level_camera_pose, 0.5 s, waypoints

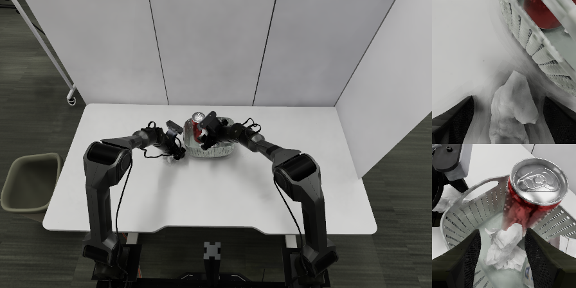R -39 848 599, -58 67 47, 57 -8 82, 48. L -165 946 585, 20 93 30, 81 1 -59, 77. Camera 959, 1 84 55, 100 -1 0
R490712400442567547557492582048 L459736396520593530581501441077

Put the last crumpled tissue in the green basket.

R490715399443568546557493582048 L459738395520594528581500441038
